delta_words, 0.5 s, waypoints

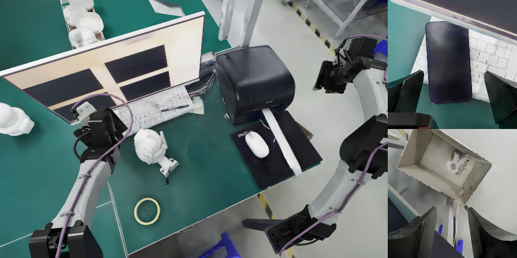R 509 697 472, 13 86 49, 96 0 -27, 44. L -325 726 301, -51 57 65, 75 -7 66, 87. Camera 806, 1 92 39, 100 -1 0

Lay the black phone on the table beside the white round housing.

R tipaway 0 open 1 L left 1 down 41 near 5 tipnear 4
